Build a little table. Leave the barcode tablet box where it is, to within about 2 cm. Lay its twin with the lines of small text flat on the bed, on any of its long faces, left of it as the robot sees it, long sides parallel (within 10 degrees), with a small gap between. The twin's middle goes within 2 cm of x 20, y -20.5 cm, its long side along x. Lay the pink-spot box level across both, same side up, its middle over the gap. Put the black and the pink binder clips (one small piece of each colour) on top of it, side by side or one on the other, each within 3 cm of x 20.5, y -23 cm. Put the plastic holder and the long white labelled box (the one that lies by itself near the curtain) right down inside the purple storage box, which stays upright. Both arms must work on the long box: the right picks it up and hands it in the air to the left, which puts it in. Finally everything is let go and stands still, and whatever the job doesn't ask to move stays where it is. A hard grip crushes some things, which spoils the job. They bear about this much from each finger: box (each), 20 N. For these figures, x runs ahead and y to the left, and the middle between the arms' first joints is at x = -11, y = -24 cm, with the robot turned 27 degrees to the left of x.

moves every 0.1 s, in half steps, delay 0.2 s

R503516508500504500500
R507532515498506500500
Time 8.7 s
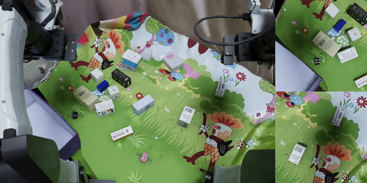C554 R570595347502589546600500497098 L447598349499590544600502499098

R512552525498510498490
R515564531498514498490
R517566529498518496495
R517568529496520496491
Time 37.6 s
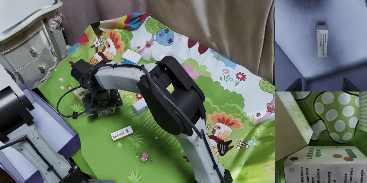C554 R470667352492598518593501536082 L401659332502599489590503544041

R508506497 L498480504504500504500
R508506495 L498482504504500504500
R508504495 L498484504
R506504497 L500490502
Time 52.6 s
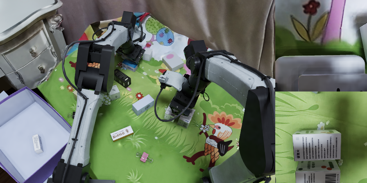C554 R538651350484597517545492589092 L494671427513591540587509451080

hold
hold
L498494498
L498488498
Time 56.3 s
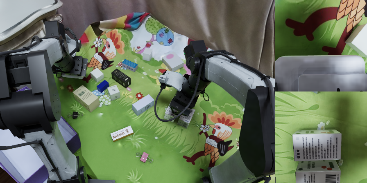C554 R538651350484597516545493589092 L437649382495589546600507497080

R500494520 L426478459508488501500
R501496514 L443474473508490501500
R502494522500508500500 L445474475508492501500
R503492534502512500500 L443478469508492501500
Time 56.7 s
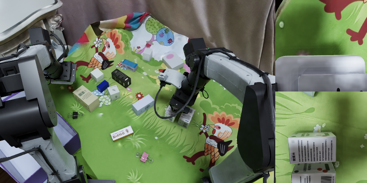C554 R538650352484597517546492589092 L429650376493589545600507503080

R504490544502514502500 L428482458506488501500
R505492532500512500500 L445480473508492503500
R504490538502514500500 L447480473508492503500
R504488548502516500500 L443482467508492501500
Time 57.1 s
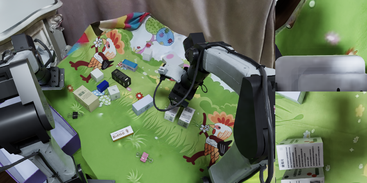C554 R538649358483597518548492587092 L420651369490589544599506510080

R506488560502518500500 L428482458506488501500
R508492543500516498500 L445480473506492503500
R508494541500518498500 L447482473506494503500
R509492549500520498500 L443486467506492503500
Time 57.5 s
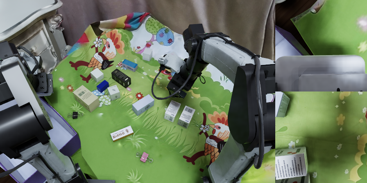C554 R538647367483596521554491584092 L409652361487589543598505519080

R508490562502522498500 L426488457506488503500
R510494543502518498500 L445484471506492503500
R510496543502520498500 L447494473506492503500
R511494551502522498500 L445506471506490501500
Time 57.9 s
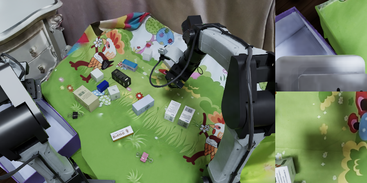C554 R538645375484596522559491580092 L402653355484589542597505525080

R510492563502524498500 L432518458504486502500
R510498543500520498500 L451518470502490500500
R510500543502522498500 L462538475
R511498549502524498500 L462552479502498498500
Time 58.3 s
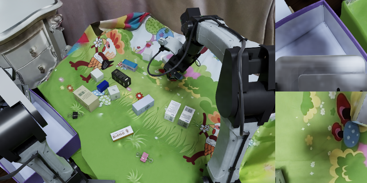C554 R538643385486596525566490575092 L392655349479588542594506534080

R510498563502528498500 L455568470500496498500
R510502545500522498500 L470550477
R512504543502524498500 L481552488
R512504547502524498500 L484558497
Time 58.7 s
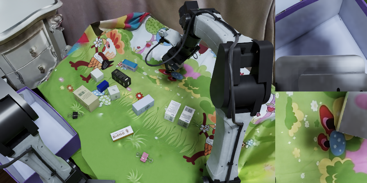C554 R538643392487595528572489569092 L387663345478588542593505537080

R512504559502526498500 L485580491
R512508541500522496500 L493564489
R512512543502522496496 L493562493
R510512547502522498500 L490558501502502498500
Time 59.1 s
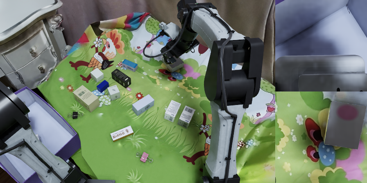C554 R538643401490595530578489562092 L385674344478588542593506537080

R511514553502522498500 L492568499
R510518541500520498500 L497564494497500494500
R511522533500516496500 L496550496497500494500
R510524525500514496500 L492538499497500494500
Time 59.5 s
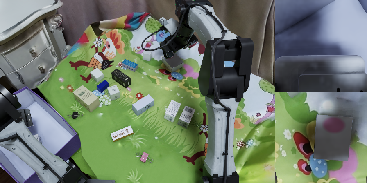C554 R538644409492594532582488556089 L385684344479588542593505536080

R510524521500512496500 L490532501497500494500
R509524515500510496500 L484524503498500496500
R509520515500510496500 L479514508
R509516515502508498500 L473508513500500502500
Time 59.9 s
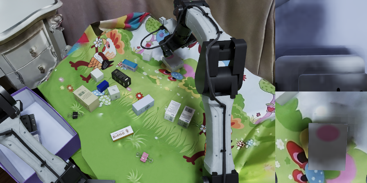C554 R539647413494595532585488552089 L388693342484591538593501536080

R509516513502508498500 L471506513
R509520511502506498500 L471506515502500502500
R509524509500506496500 L473508513
R508524503498506496500 L471502513
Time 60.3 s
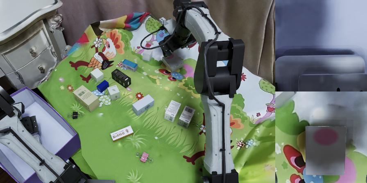C554 R539648414494594533585488551089 L388695342486592537593500536080

R508522501498506496500 L473498513
R508516501498506496500 L475498510
R508514501498506496500 L475498510
R508514501498506496500 L475498510
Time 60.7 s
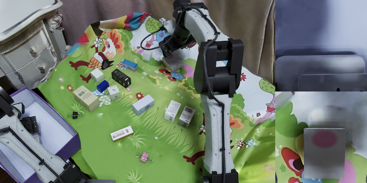C554 R539649415494594533585488551089 L387696342486592537593500536080

R508512501498506496500 L475498510
R506508501 L480498506
R504504502 L488498503
L492498503
L496498502
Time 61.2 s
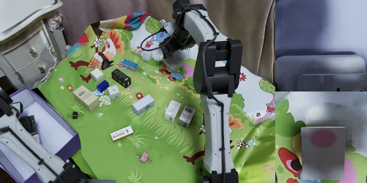C554 R540651415496595532586487549089 L385696343485591538593500536080

L496498500
hold
hold
hold
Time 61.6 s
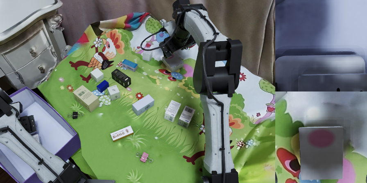C554 R540651415496595532586487549089 L385696343485591538593500536080

hold
R500504500 L500498502498500500518
R500508502 L500498500498500500518
R500516502 L500498500498500500511
R502524504 L504500498
R503534506 L504492498500500500500
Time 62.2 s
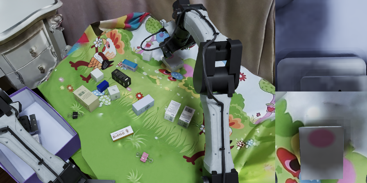C554 R540652415496595532586487549089 L384696344484591538593501536097

R506548501494500499500 L504486500
R508562497490500497500 L502468500505500506500
R508566497490500497500 L500452500507500509500
R506554501492500499500 L502424500507500509500
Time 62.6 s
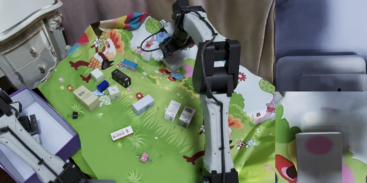C554 R540654417496594533587486548089 L384696343485591538593500536098

R506540503 L502406500507500507500
R504526504 L504420500505500506500
R503516506500498500500 L502420500505500506500
R503512506 L504418500
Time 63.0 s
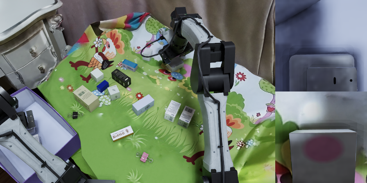C554 R541664417497596528587488549089 L384684344482590540593503536098

R503516506 L496402504505500506500
R503512506 L485414511507500509500
R501508506500498500495 L485420511509500511500
R501506506500498500495 L493432507505500506500
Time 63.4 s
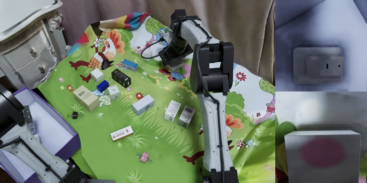C554 R541666417498596527587489549089 L385674343483590539593502536098

R501508506500498500493 L496434504505500506500
R502508502500498500494 L489432509507500507500
R502506502 L491440507507500507500
R502504500 L493448507505500506500
